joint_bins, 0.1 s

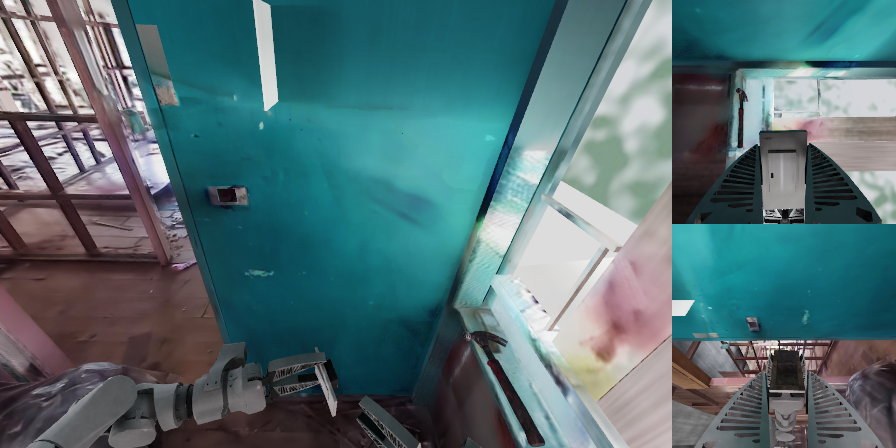R joints -102 -14 6 -110 77 -38 41, 296 -44 1073, 71 71 0, 0 0 -100, 51. L joints 58 38 10 -80 -78 62 -54, 381 51 1073, 26 -96 0, 0 0 100, 60. Base. Camera 60 29 1643, 84 -1 -54, 0 -100 3

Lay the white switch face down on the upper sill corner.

131 127 128 129 129 125 125 120 128 128 128 128 128 128 128 44 128 128 128
